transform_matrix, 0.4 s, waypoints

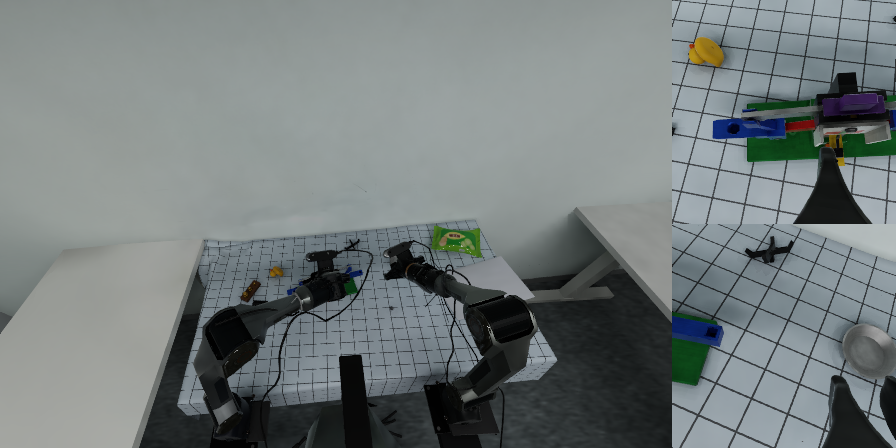R 398 -204 175, 68 16 -72, 35 -93 12, 21. L 343 47 206, 59 11 -80, 13 -99 -4, 39. Camera -113 7 984, 66 -1 -75, -5 -100 -3
right matrix: 0.644 0.353 0.679 0.398 0.337 -0.927 0.162 -0.204 0.687 0.124 -0.716 0.175; gripper: 0.021
left matrix: 0.797 0.131 0.590 0.343 0.079 -0.990 0.114 0.047 0.599 -0.044 -0.799 0.206; gripper: 0.039

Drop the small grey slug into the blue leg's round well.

right matrix: 0.943 0.097 0.318 0.377 0.117 -0.992 -0.045 -0.227 0.311 0.080 -0.947 0.101; gripper: 0.029
left matrix: 0.815 -0.334 0.473 0.312 -0.292 -0.942 -0.162 0.128 0.500 -0.006 -0.866 0.260
